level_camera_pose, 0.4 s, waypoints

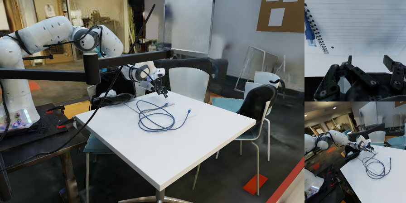R 74 500 1375, 41 88 25, -56 3 83, 79. Camera 534, 0 37 93, 100 1 0
R518625594541588525444503583079

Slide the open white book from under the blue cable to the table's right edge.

R525629600542586529442500582079
